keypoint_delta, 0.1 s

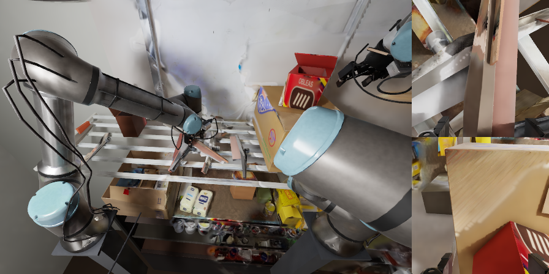R 538 265 610, 3 88 48, -100 2 3, 88. L -58 629 693, 0 100 1, -64 1 -77, 87. Camera 679, -1 65 76, 100 1 0

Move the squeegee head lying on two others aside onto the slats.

L499507499496499496502500503
